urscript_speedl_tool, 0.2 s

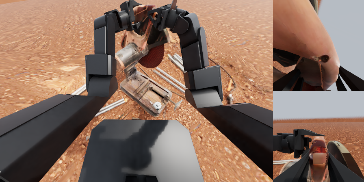R 73 130 495, -74 -2 67, 67 3 74, 36. L 21 148 555, 79 -3 61, -24 -93 27, 57. Base. Camera 787, 0 87 49, 100 0 0

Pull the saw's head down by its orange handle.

speedl(in_tool([-0.045, 0.002, -0.141, 0.03, 0.06, 0.04]), a=5) # right
rq_move(255) # right
speedl(in_tool([-0.114, -0.071, 0.026, 0.01, 0.02, 0.27]), a=5) # left
rq_move(216) # left
set_base([0.000, 0.000, 0.01])
